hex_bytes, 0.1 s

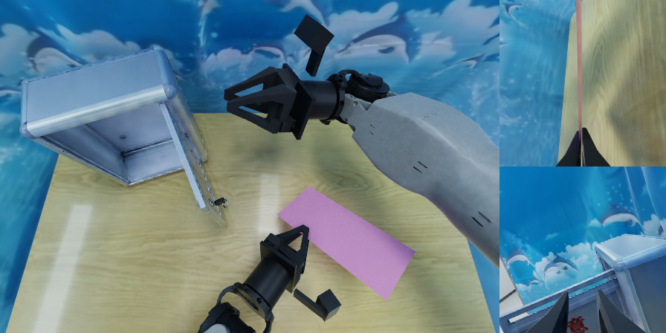R -25 264 193, -95 -26 -18, -26 36 90, 23. L 95 451 34, 63 33 70, 5 88 -47, 2. Camera 548, -1 94 34, 100 2 0

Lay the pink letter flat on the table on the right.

800800800800800800BBD7FF81689A7B87F7892FFF
